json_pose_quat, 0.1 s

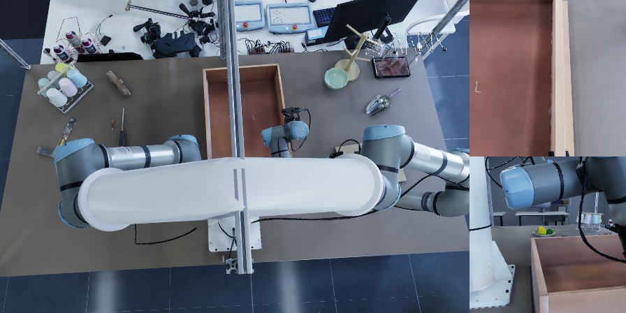R 214 -437 211, 14 96 -25, 99 -14 0, 50. L 454 -301 135, 44 1 -90, 4 -100 1, 11. Camera -170 -5 1633, 31 -1 -95, -6 -100 0
{"right": {"position": [0.214, -0.437, 0.211], "rotation": [0.402, -0.596, -0.518, -0.464], "gripper": 0.050}, "left": {"position": [0.454, -0.301, 0.135], "rotation": [0.001, 0.974, 0.018, 0.224], "gripper": 0.011}}

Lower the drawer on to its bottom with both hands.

{"right": {"rotation": [0.402, -0.595, -0.517, -0.465]}, "left": {"position": [0.453, -0.305, 0.135], "rotation": [0.003, 0.974, 0.017, 0.225], "gripper": 0.000}}
